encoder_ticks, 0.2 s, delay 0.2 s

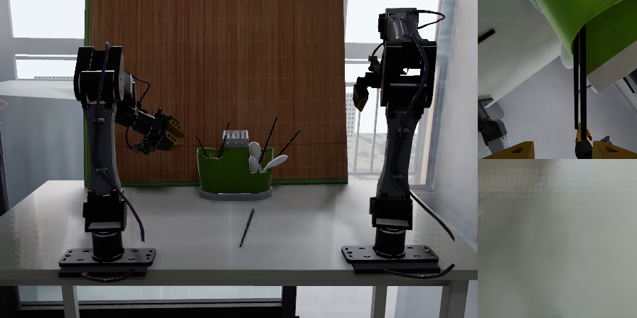R joints -13 77 97 -84 -7 -11, 272 -354 296, 44 2 -90, 0 -100 -2, 93. L joints 4 95 74 -55 63 -65, 337 184 199, 16 -88 -45, 81 -15 57, 27. Camera -950 37 483, 97 -1 -26, -2 -100 0
1897,2927,3147,1095,1970,1918,93,2091,3130,2885,1422,2760,1309,27

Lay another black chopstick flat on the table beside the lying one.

1897,2927,3147,1095,1970,1918,93,2088,3131,2880,1461,2808,1276,28
